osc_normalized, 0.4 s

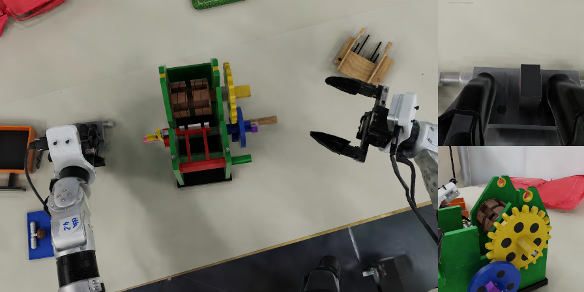R 317 -174 207, 55 83 11, 83 -55 -1, 81. L 447 211 22, 86 -13 -49, -15 -99 1, 27. Camera 149 32 835, 24 -7 -97, -27 -96 0

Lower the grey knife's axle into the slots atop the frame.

[0.000, 0.000, 0.000, 0.000, 0.000, 0.000, -0.99, -0.004, 0.001, -0.002, 0.000, 0.000, 0.000, 0.33]
